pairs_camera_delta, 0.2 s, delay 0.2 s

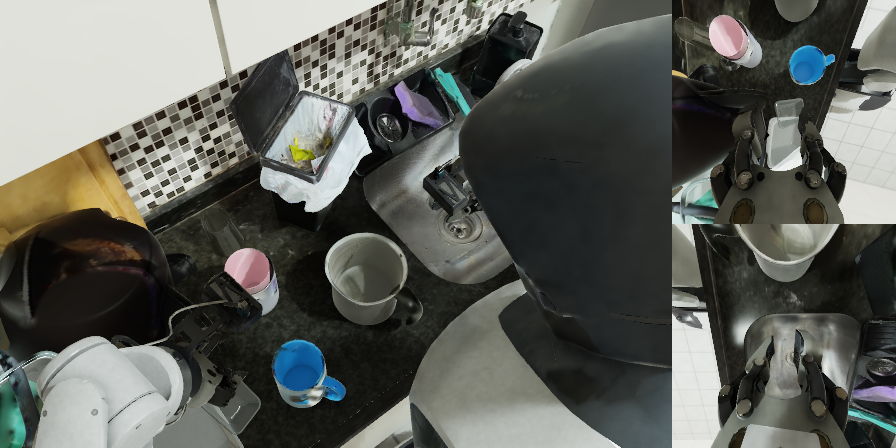R 187 -19 963, -41 67 62, -60 -71 38, 27. L -146 185 742, 26 10 96, 74 62 -26, 43. Camera 1107, 0 -51 -86

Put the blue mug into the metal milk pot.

R: position x=+20 y=-18 z=+20 rotation rx=-5.3 ry=+1.9 rz=+11.4 grip=+1 | L: position x=+84 y=+34 z=+60 rotation rx=-18.7 ry=-1.9 rz=+26.5 grip=-3
